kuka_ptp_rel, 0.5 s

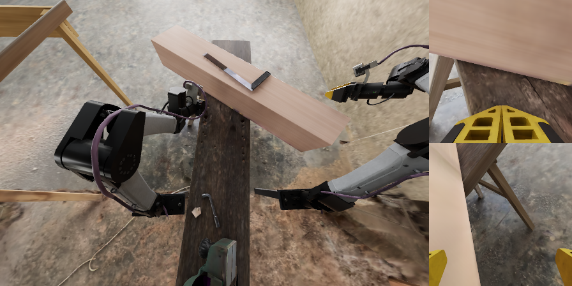R joints -34 126 110 -66 -51 -54, 446 -457 142, 51 59 -62, 50 -79 -34, 94. L joints -15 115 53 32 21 -5, 464 121 57, 69 -56 -46, -51 -83 25, 0. Camera 78 91 565, 32 -4 -95, -3 -100 3

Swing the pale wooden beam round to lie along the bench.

R: PTP_REL {A1 -0.95, A2 5.72, A3 -2.00, A4 -1.55, A5 -6.11, A6 -11.15}
L: PTP_REL {A1 0.85, A2 8.54, A3 8.87, A4 2.59, A5 2.82, A6 1.90}
